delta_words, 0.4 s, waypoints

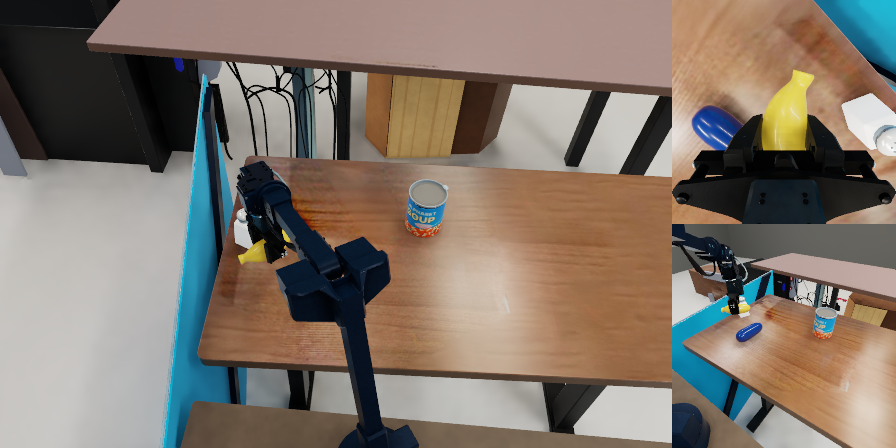R -113 693 555, 0 100 0, -62 0 78, 34. Camera 771, 0 75 66, 100 0 0

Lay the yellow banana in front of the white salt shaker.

R left 15 down 29 near 2 tipaway 0 close 34
